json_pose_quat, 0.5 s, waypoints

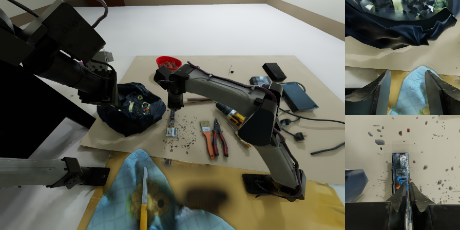R 334 7 66, 38 5 -92, 1 -100 -5, 4. L 229 229 243, 46 1 -89, 0 -100 -1, 42. Camera 15 -2 510, 53 4 -85, 4 -100 -2
{"right": {"position": [0.334, 0.007, 0.066], "rotation": [0.026, -0.981, -0.001, -0.195], "gripper": 0.004}, "left": {"position": [0.229, 0.229, 0.243], "rotation": [0.005, -0.971, 0.004, -0.238], "gripper": 0.042}}

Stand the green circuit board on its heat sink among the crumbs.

{"right": {"position": [0.336, -0.003, 0.045], "rotation": [-0.008, -0.979, 0.001, -0.202], "gripper": 0.000}, "left": {"rotation": [0.004, -0.971, 0.003, -0.237]}}
